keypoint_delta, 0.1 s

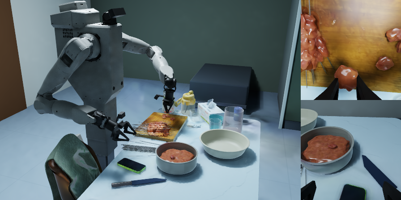R -105 726 1424, 88 34 -34, -36 -2 -93, 89. L 122 790 1941, -9 100 -2, 30 4 95, 24. Camera 915, 0 34 94, 100 0 0

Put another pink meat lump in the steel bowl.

R500503501499499500499500500 L516481433481499488497497495
